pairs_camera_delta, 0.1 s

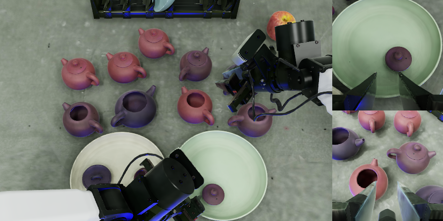R 121 -64 751, -60 -1 80, 59 -69 43, 25. L 50 156 686, 52 5 86, 58 72 -39, 25. Camera 724, 1 -52 -85

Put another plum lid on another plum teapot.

R: position x=+5 y=+3 z=-2 rotation rx=-0.2 ry=-0.3 rz=-0.3 grip=-1 | L: position x=+15 y=-1 z=-8 rotation rx=+0.5 ry=+3.0 rz=-1.7 grip=+1
